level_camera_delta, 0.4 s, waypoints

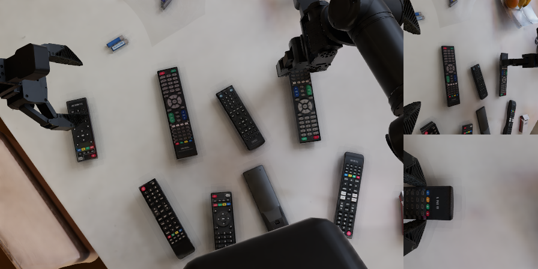R 222 1200 345, 0 100 -3, 99 1 15, 48. L -212 1012 256, 66 74 11, 16 1 -99, 95. Camera 1224, 0 99 17, 100 0 0

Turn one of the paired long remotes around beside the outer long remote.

R521452486512462515458 L500500500500500500499
